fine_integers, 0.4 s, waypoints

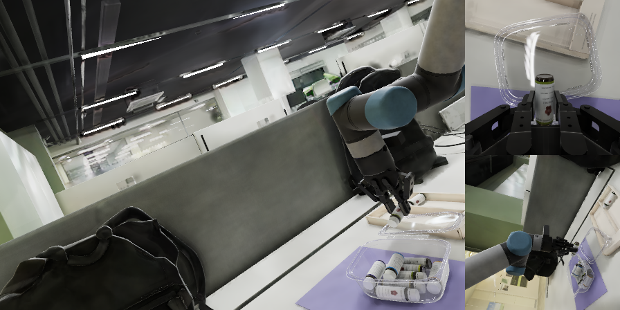R 473 -33 115, 0 -12 -99, -99 -14 2, 22. Camera -34 562 435, 89 -45 -7, -44 -81 -40
47255,-3308,11468,22995,-20009,1143,2179

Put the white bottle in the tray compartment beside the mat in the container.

37625,6648,11799,25369,-18599,-13,32
